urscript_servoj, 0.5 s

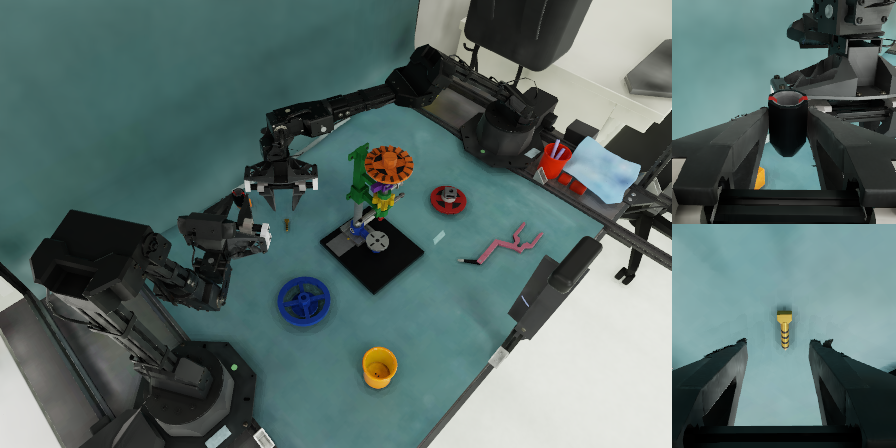R joints -22 56 -54 7 84 107, 202 95 52, -9 11 -99, -65 -76 -3, 35. L joints 32 -4 78 -7 -75 2, 195 201 162, 63 -78 1, -78 -63 0, 22. Camera -332 450 824, 43 -42 -80, -69 -72 0
servoj([-0.3874, 0.9732, -0.9365, 0.1227, 1.4683, 1.8751]) # right
rq_move(122) # right
servoj([0.5647, -0.0639, 1.3559, -0.1222, -1.3117, 0.0308]) # left
rq_move(171) # left

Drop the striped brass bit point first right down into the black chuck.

servoj([-0.3876, 1.0061, -0.9420, 0.1233, 1.4618, 1.8662]) # right
rq_move(125) # right
rq_move(227) # left
